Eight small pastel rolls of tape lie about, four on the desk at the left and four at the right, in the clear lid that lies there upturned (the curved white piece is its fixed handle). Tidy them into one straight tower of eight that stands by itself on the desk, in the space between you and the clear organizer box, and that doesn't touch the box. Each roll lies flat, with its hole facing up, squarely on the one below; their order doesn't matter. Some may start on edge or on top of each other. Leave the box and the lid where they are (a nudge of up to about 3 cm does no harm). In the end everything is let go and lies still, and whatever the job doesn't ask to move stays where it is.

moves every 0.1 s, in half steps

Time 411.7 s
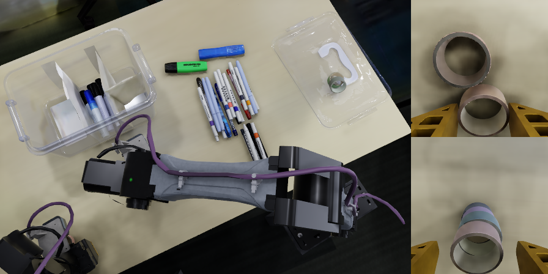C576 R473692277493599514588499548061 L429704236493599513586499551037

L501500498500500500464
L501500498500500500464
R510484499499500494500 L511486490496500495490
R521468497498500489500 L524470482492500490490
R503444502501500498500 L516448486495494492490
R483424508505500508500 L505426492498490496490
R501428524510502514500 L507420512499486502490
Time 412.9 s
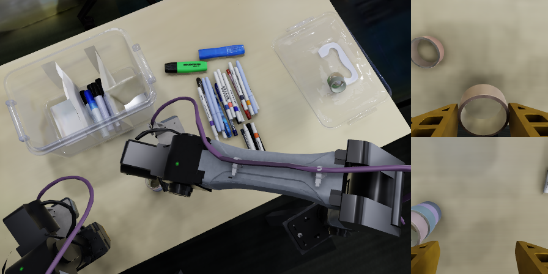C576 R492684287492597524592497540058 L441688246495599511585498552037

R615462591536510518500 L569430563501486503490
R613468590536508518500 L569434563502486504490
R611468590537506517500 L571444567502486504490
R611468590537504517500 L571454570501488503490
R606468590538502515500 L572468573501490503490
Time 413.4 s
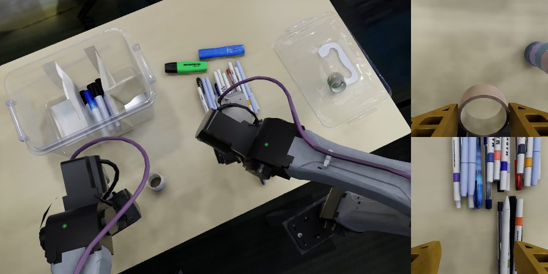C576 R520683302490591540596498529057 L457679262494599514586498551037

R605468592538500515500 L571474574501494503490
R601466594541498514500 L560486565501494503490
R598464595543498514500 L550494559502496504490
R596460595545496515500 L531504541502494504490
R594458598548496514500 L520508535502496504490
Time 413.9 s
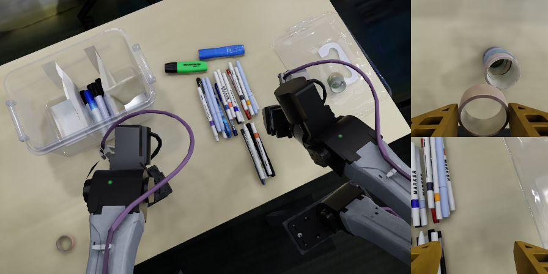C576 R548683318493582557599498515057 L469681271494599510587500549037

R599454602549498513500 L509506527505496503490
R602450604551498509500 L504504527505498503490
R603452598550502504500 L502496523507498504490
R602458592548504500500 L500494519505498503490
R577476576537500498500 L501492517505500503490
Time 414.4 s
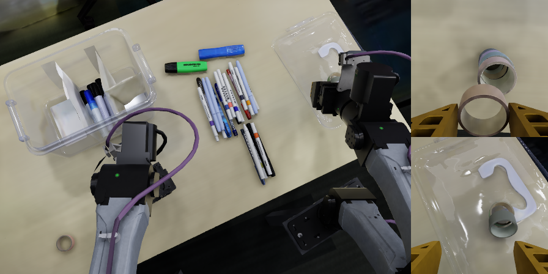C576 R575684332504571571600499496057 L470683272494599509587500550037

R560486562530498498500 L499490516505500503490
R529490547524492499500 L499490516507500504490
R509494537522488500500 L499490516507500504490
R499494528519488500500 L499490516505500503490
R495494523516488501500 L499490513
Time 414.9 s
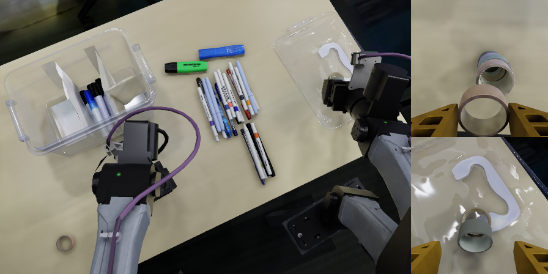C576 R582691335505570571600499494057 L470682273493599511587501550037

R495482523517490499500 L498492511
R494474525517490499500 L500498504
R494470525517492499500
R493470522517492499500
R493472522517492499500
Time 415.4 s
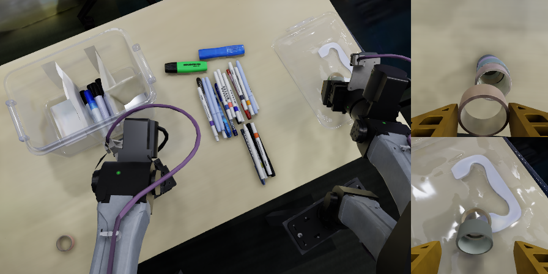C576 R582691335504569572600499494057 L470682274492599512587501550037

R493472522516492498500
R494474517514492500500
R496480514510494499500
R497484508507496500500
R500490504
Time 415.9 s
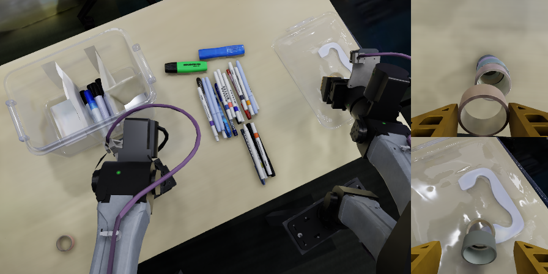C576 R581689338502565576600500498057 L470682274492599512587501550037

R501492503
R502492501
R503494499
R503496499
hold
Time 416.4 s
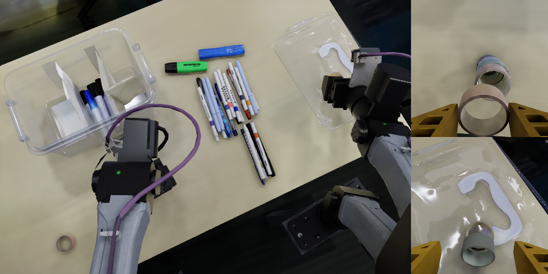C576 R582688338502564577600499498057 L470682274492599512587501550037

hold
hold
R501492513519504496500 L505504508503498499490
R503482525541508491500 L508510517
R503504521536508492500 L509516520
R504522517525508495500 L508520517
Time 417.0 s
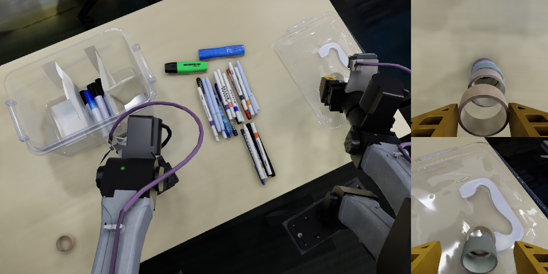C576 R581690339503555583600497498057 L471683276493599512587500550037

R507536512511508498500 L503518509
R508546503503508499500 L501516503
R507542497499508502500 L499516494
R506536494497508501500 L499520487496500500490
R507520497500508500500 L498520484
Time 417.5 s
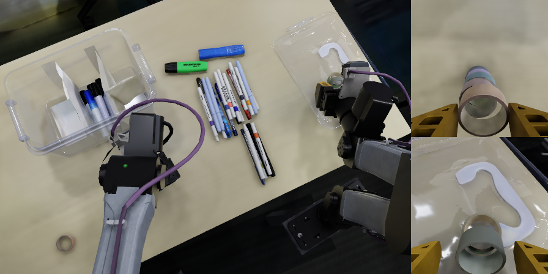C576 R581698338503556583600497498057 L471684279493599515586499550037

R507512500500508500500 L499520483493500500490
R506508499500508500500 L499518483493500500490
R507510497497508501500 L499518483493500500490
R506512494497508501500 L499518483
R506514494496508502500 L499518483
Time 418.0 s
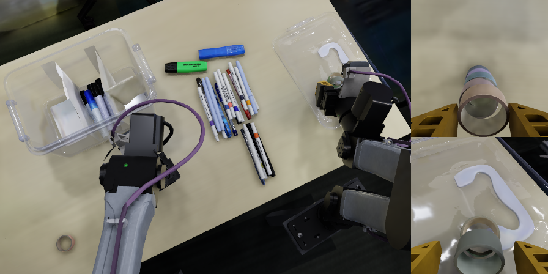C576 R582698339504554584600497497057 L471685278493599514586499550037

R504514493496508502500 L498514484
R503510495497506501500 L499508490
R501504498 L499504494
hold
hold
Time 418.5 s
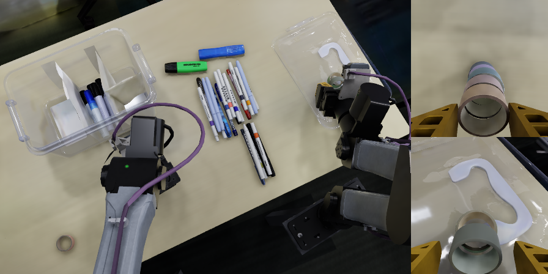C576 R582699338507555583600497494057 L471687277493599512586501550037

hold
hold
R498500499500498500460 L500498500500500500526
R498500499500498500460 L500498500500500500526
R498500499500498500463 L500498500502500501523
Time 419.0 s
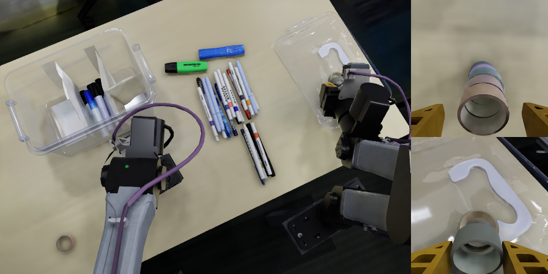C576 R582699338507555583600497494037 L471687277493599512586501550061

R498500499500498500465
R498500499500498500465
R498500499500498500465
R495504485489498502490 L499482490496500500500
R492508471476500504490 L498468477490500501500
R497492465473504504490 L499446490496506500500
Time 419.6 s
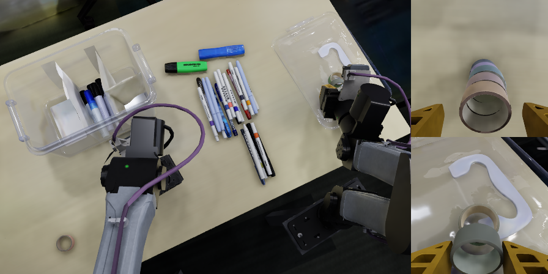C576 R582699336506558581600497494037 L471686276493599510586501550061

R502476468473508504490 L502424504503510499500
R490470460472510503490 L480428494506516499500
R474478445463510502490 L456440472506520499500
R442480427458506502490 L422458445503520499494
R428474420457504501490 L395472430503516499494
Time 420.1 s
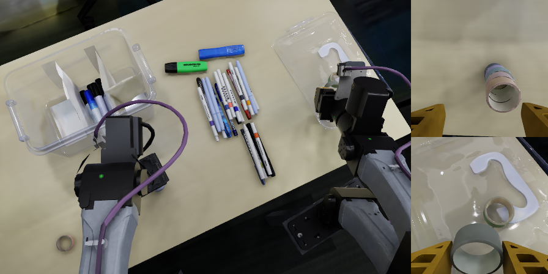C576 R573691331503567574600498497036 L462676275491598516588500547058

R412464415458500499490 L384500418500516500495
R411458414459500497490 L384518418503518499500
R407460411457500496490 L387538420503520499500
R410460411458500495490 L389546426506520499500
R410466411456498491490 L392546435507516500500
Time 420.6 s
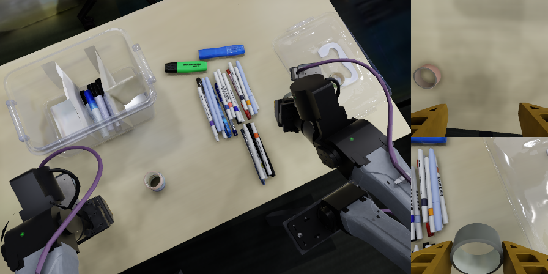C576 R545680319490579560599502514037 L436684254491599510587503550055

R412472412457496486490 L393544441509510501500
R413480410456494483490 L411540457510508499500
R413484410457494482490 L429544471508506498500
R415488410459492478490 L458542487508510495500
R415490407458490477490 L479540496508510495500
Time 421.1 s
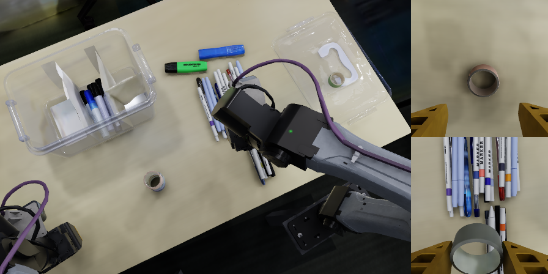C576 R518676304487591539596502529037 L421693242491599509585503553055

R414490404456488476490 L494530501508510495500
R415490402454488475490 L502526504508508495500
R417490404455486471490 L502514508508506495500
R421490404456486469490 L502508508508506495500
R419492412459486471490 L499504509508504495500
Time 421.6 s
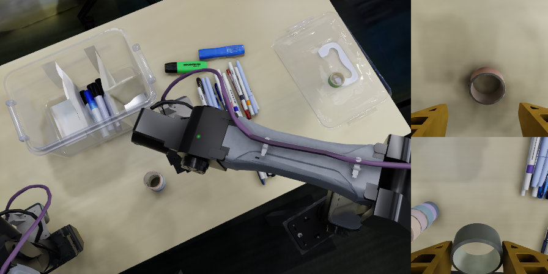C576 R491674289490598516591503542037 L421697242491599509586503551055

R419496419465488473490 L502502508508504495500
R435504434472490477490 L503504507506504494500
R451510447480494480490 L503504507506504494500
R487518458484498477490 L504502505506504494500
R506520468488500478490 L502500504
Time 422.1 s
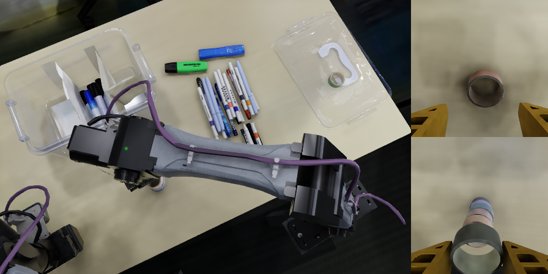C576 R471677281491599505587506549037 L421697242493599512586500550055

R523520475490500479490
R529516478490502479490
R531510482491502480490
R530508483493502481490
R530504483493502481490
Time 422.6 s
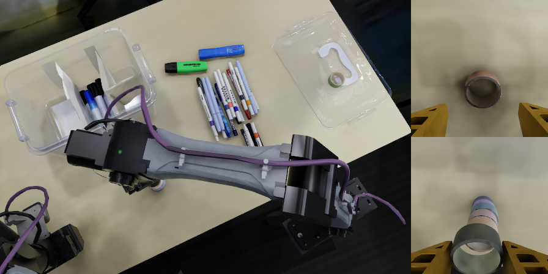C576 R470679280493600504587504549037 L421697243494599513587499549055

R531502485493502481490
R530502486493502481490
R530500486494502484490
R530500486494500484490
R529500488495500485490
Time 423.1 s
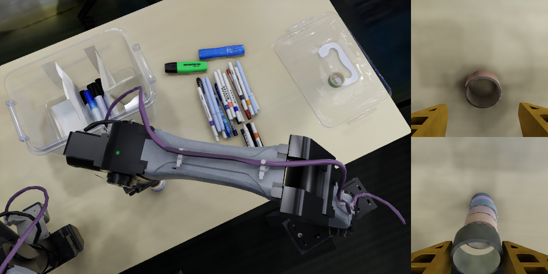C576 R471679279495600503588503548037 L421697243494599513587499550055

R524500492496500488490
R519500496498500492490
R513502499
R507502500
hold
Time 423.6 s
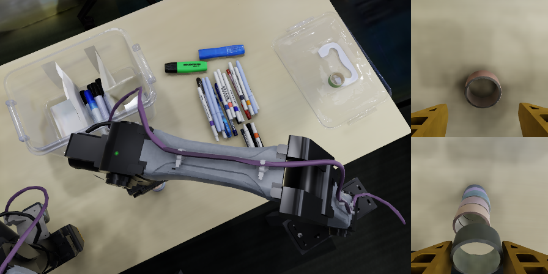C576 R474679278500600501588499548037 L421697243494599513587499550055

hold
hold
R494506498 L491512506501498503500
R489512495501500503490 L484524514503498507500
R487518494 L488536511502498504500
R485524493 L498542503499500502500
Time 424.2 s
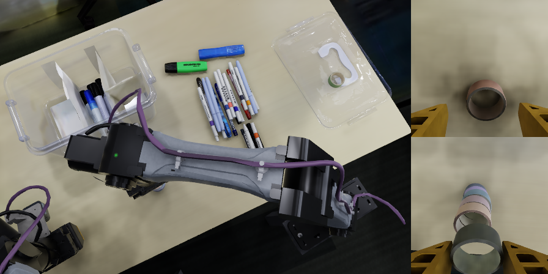C576 R474679277500600501588499548037 L420700244493599514587499550055

R488528497 L503534499
R488530500501500503490 L504526498498500499500
R487526501 L502516501
R487522501501500503490 L501510503
R487518501 L502506501
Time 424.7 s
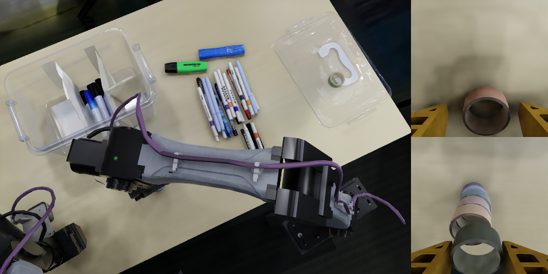C576 R474682277502600501587498548037 L420704243494599513587499550055

R487516501 L503504499
R487514501 L503504499
R487512501 L503506499
R487512501 L503504499
R487510501
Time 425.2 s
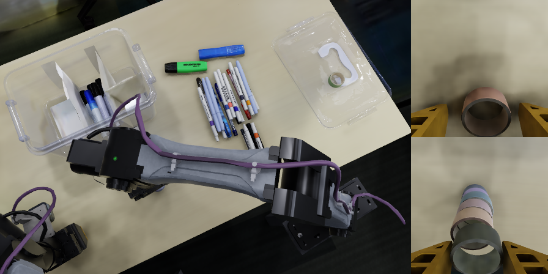C576 R474683277502600501588498548037 L420705243494599513587499550055

R490508501
R494504501
hold
hold
hold
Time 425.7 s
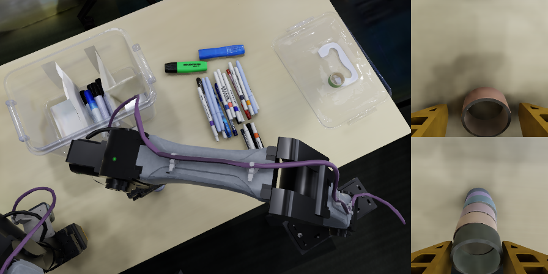C576 R473684277500600501588499548037 L420705243494599513587499550055

R501500498500500500527 L498500499499498502460
R501498498500500500527 L498500499499498502460
R503498499500500500523 L498500499499500502464
R500496500 L500500500500500500466
L500500500500500500466
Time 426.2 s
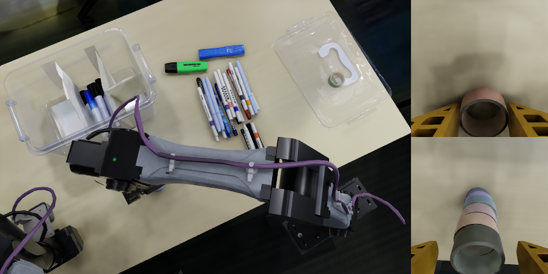C576 R473684277501600501588499548062 L421705243494599513586499550035

L500500500500500500466
R513480499499500494500 L510484492496500495490
R525464497498500489500 L523470484492500490490
R507442500499498497500 L516448486493496493490
R488426504501494506500 L508426491496492495490
R509438520503492509500 L514414504500490500490
R540458533504490505500 L530416510498490499490
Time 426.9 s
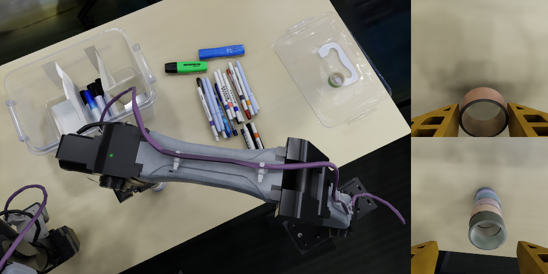C576 R470676277496600502587502549062 L421698243495599512585498553035

R591474554504488500500 L557422518495492497490
R613462575506488506500 L572422525493492496490
R624456592510488514500 L579418529494492498490
R622462595511486516500 L579414529496492500490
R623480594512484515500 L578414531497490501490
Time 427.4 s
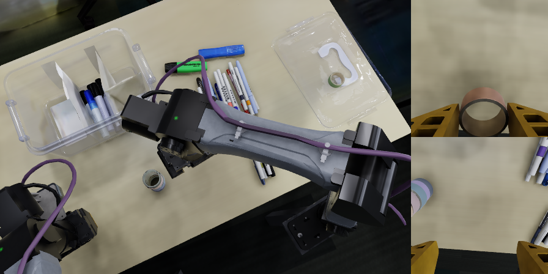C576 R497676290500600501587499550062 L435685252495599511585498553035

R623492594513482513500 L576414530496488502490
R625500595514480511500 L576418533498488503490
R623500594516478513500 L577422535501488503490
R622498595517478511500 L581432540501490503490
R622500595518478512500 L582442543502490504490
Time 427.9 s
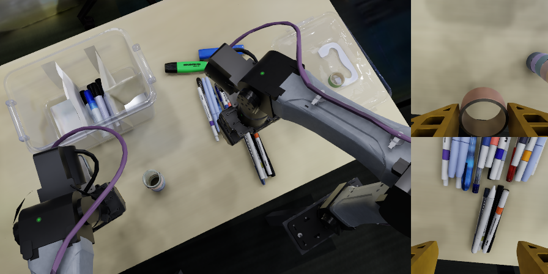C576 R522679305498600502587501550062 L449673262494599514585498552035

R622502595517478511500 L584460547501494503490
R623504594518478509500 L581478548499496502490
R624502592518478509500 L567494541497496501490
R623504589518480509500 L554500537499498502490
R623504589518482509500 L533506526
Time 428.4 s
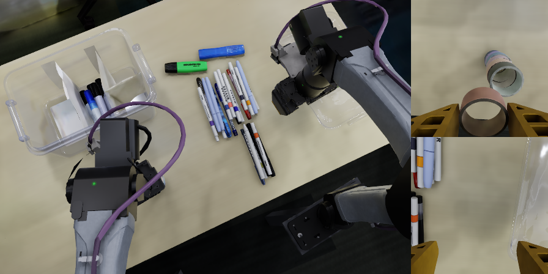C576 R553683324495600508588501548062 L467671272494599513587498550035

R623510589516482505500 L521508523501498503490
R620516587512486503500 L511506516
R617512595514490504500 L507506514501500503490
R596506591518492505500 L504502512
R577506580519492503500 L502500508
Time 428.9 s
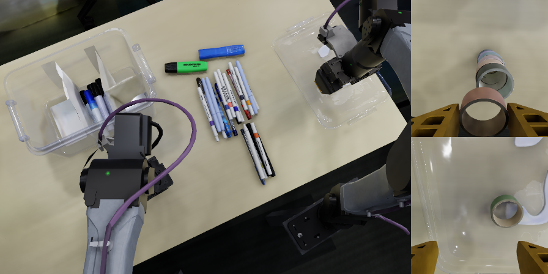C576 R578689337493599510589502545062 L470674274495599511586499550035

R545512555515490503500 L500496507
R526516538511490502500 L498496506
R513512528509492501500 L498496506
R510510521508494503500 L498496506
R509504515506496502500 L500494504
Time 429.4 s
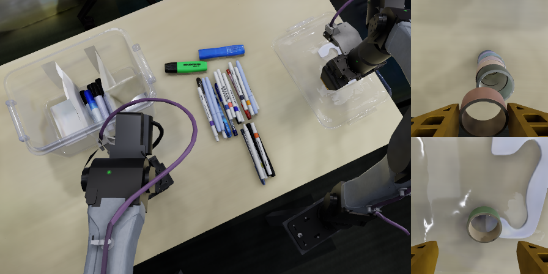C576 R581693341492599511588502547062 L470674274494599511586500550035

R508502510506496502500 L500494504
R507500507503496502500 L500494504
R507500507503496502500 L500494504
R507500507503496502500 L501496503
R507500507503496502500
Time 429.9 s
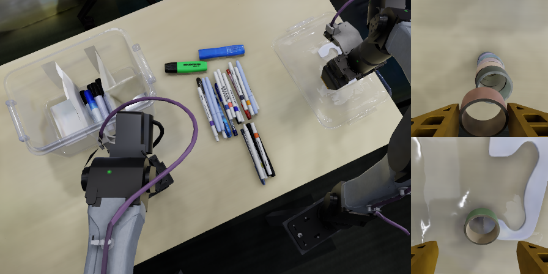C576 R582693341492599511588502547062 L469673275493599512587500550035

R506500506
R501498506
R500498504
hold
hold
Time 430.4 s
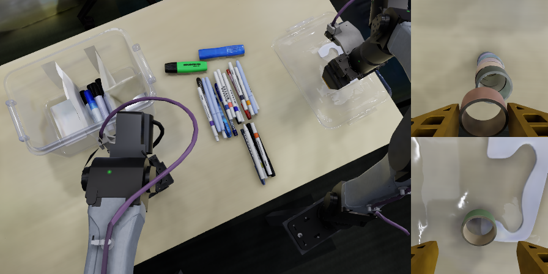C576 R582694342491599512587502549062 L470673275493599512587500550035

hold
R503512509506500499500 L505504510502498501490
R506524516508500498500 L510510521
R503538509506500499500 L512518522
R502546497498500499500 L509522520
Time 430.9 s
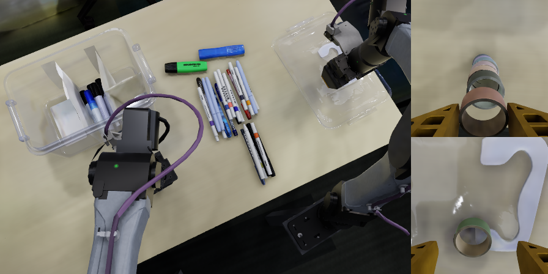C576 R583697343491599515587500549062 L471675277493599512587500550035

R499540490 L503520509
R499530490497500501500 L499522502
R500518493 L499524494
R500510496 L498526489494500501490
R499508494 L497522486
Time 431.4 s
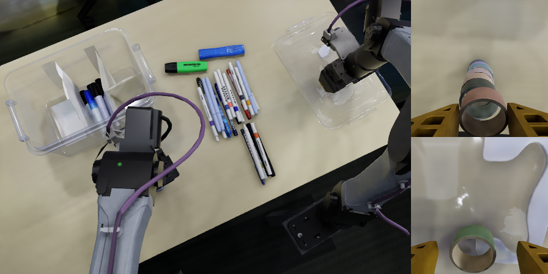C576 R583701343491599514587501549062 L472676279493599514586499550035

R498508492 L498518489
R498508492 L499518487
R499508490 L499518487
R500506493 L499518487
R499504494 L498516489
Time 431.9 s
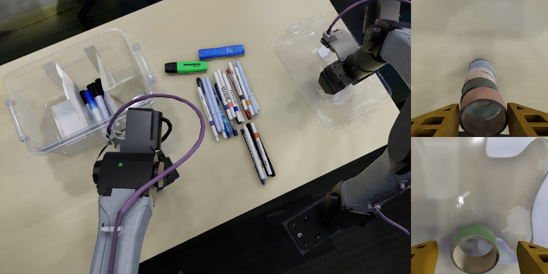C576 R582702342491599513587501549062 L472678278493599513586500550035

L499510494
L499504497
hold
hold
hold
R500498500500502500460 L498500499500500500525
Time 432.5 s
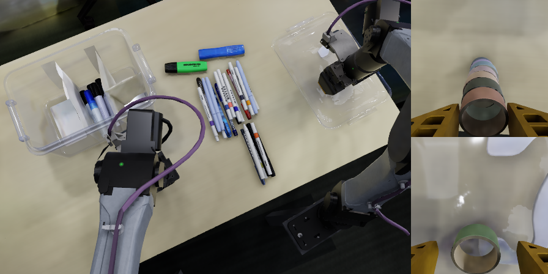C576 R582702342491599513587501549062 L471679277492599512586501550035

R500498500500502500460 L500500500500500500525
R500498500500502500460 L500500500500500500522
R500498500500502500466
R500500500500502500466
R500498500500500500466
R498484489494500501490 L499484487496500500500
R496470476489500502490 L499470476490500501500
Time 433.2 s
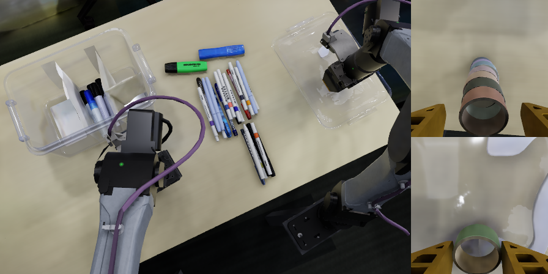C576 R582702342491599513587502549035 L471679277492599511586501550058

R498446484492504502490 L500448486494504498500
R502424494496508500490 L501426498500508500500
R482412488498512499490 L485428493503512499500
R460410470499514497490 L469442475500516500500
R428408442497514498490 L437458443496516500500
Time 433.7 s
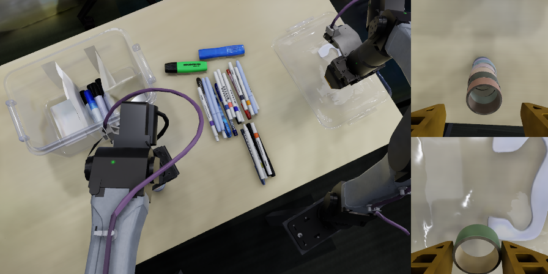C576 R579693340490599511589504545035 L469671277492599513588501547058

R403408425498512496490 L412458426498516496500
R392412409494512494490 L397464412499514497500
R394420398492516495490 L398476401496516495500
R397426402493518493490 L402484401495516492500
R400428407494520491490 L403486407498516492500
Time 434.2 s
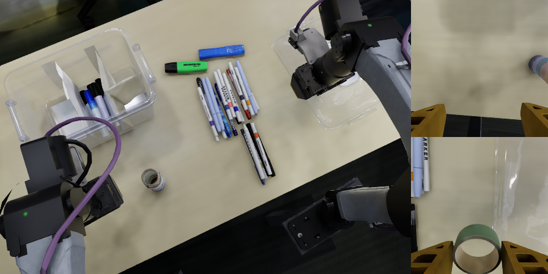C576 R554678327488599512589505545035 L443666262489599512587504549058

R399432413499518490490 L411484414501512491500
R398430422504520491490 L419484419501508491500
R395434427507518493490 L440484435503506492500
R393442426509518494490 L456484450505504492500
R394454424509518494490 L485482476505506492500
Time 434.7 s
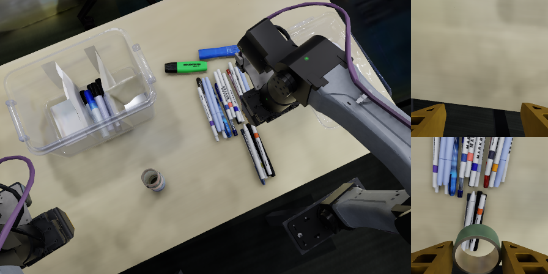C576 R527669310489599510588505547035 L425666248489599510585504553058

R394464424507518493490 L503482492505508492500
R395472427507516490490 L512482503507508493500
R394478429505516489490 L512484503507506493500
R392478431507514490490 L512484503507506493500
R393476433508512491490 L514484504507506493500
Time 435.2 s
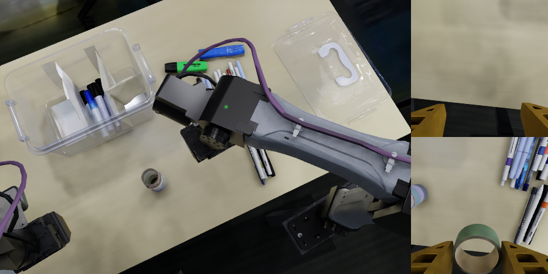C576 R500666292490599509588504548035 L425666247490599511586503551058

R391480437510510492490 L511486505506504494500
R390482441510506495490 L508490503505502496500
R407492452512506496490 L506494499
R423498465511504498490 L502496497
R456508479510504495490 L499496497
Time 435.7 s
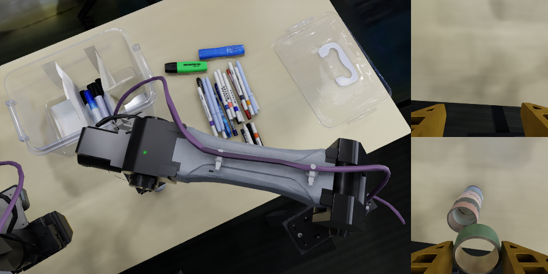C576 R476667279489599509587505550035 L426665248494599513587499550058

R477512492512504493490 L498496499
R496510500512504493490 L498496499
R498506503513504494490 L498496499
R498498506512502496490 L498496499
R498496506511502498490
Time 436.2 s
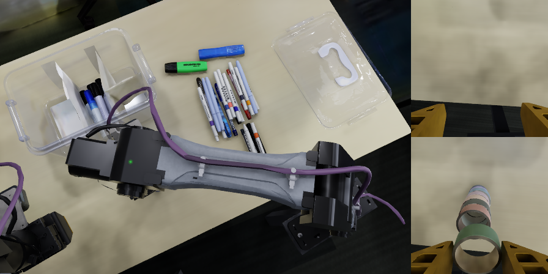C576 R474670277492599509587503549035 L426664248493599513587499550058

R499496509511502498490
R499494509511502498490
R499492509511502498490
R499492509511500498490
R500492507511500498490
